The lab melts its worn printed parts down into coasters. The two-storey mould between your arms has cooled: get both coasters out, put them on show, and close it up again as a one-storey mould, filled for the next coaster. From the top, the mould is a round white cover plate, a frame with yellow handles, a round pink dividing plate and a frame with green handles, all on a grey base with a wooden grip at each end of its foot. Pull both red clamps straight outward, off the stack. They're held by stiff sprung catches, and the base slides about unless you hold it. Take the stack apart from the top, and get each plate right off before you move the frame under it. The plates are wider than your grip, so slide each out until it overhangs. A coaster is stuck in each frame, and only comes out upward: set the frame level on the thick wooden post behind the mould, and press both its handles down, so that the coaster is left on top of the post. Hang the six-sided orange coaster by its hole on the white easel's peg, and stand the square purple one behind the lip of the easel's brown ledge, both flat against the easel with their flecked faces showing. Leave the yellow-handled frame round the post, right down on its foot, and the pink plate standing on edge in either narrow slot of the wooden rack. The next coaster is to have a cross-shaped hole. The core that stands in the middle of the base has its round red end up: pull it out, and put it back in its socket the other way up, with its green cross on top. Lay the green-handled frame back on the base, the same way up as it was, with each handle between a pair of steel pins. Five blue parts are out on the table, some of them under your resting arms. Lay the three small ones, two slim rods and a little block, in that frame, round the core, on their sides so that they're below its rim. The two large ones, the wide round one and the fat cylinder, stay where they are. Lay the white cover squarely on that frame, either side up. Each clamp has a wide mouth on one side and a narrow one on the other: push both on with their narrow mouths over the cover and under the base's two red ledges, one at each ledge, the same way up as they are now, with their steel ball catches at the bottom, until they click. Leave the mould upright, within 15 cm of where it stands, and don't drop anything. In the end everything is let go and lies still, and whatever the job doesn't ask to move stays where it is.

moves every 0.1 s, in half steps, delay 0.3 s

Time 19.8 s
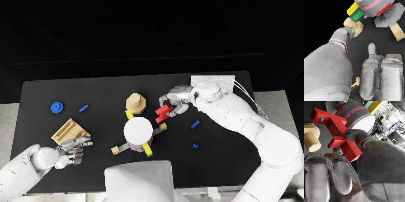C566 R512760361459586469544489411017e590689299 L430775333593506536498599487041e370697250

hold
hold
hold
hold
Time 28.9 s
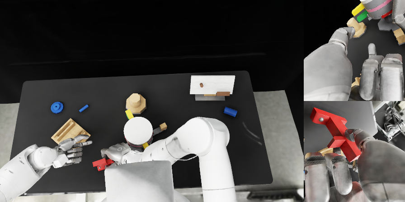C566 R446788312454587482520490402017e538693314 L429773333592502539504599484041e370697249

R500522500
R500526500
R500526500501498503490
R501514498501498503530
R501504498500500500530
R498500499500500500521
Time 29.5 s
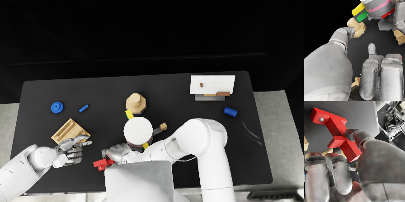C566 R446793313453586482520491402017e537696314 L429773333592502539504599484041e370697249

hold
hold
hold
hold
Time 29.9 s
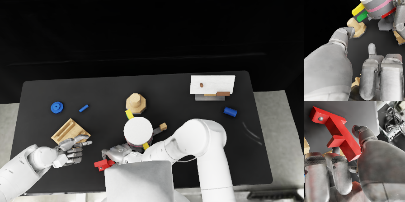C566 R447793313453586482520491402041e537697314 L429773333592502539504599484041e370697249

R500466500
R500434500
R502424505500500500487e529448497
R503424504500500500487
R521416515500502500495
R540408527
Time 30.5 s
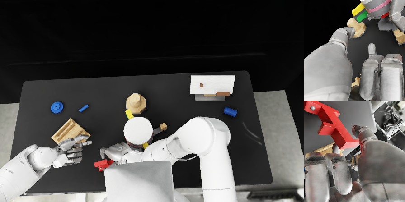C566 R446784312453586482521490403039e540691313 L429773333592502539504599484042e370697249

R528444521e533446483
R508484506e500476491
hold
hold
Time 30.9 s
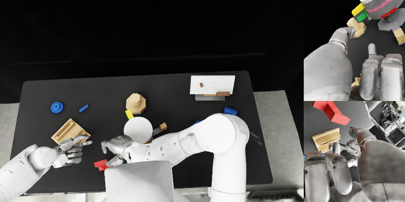C566 R451767315453586482520490402030e549680311 L429773333592502539504599484042e370697249

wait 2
R519500523503502499500e514494498
R574498578510506498500e556482488
R640494626514512498500e601470473
R685488635512518499500e627470457
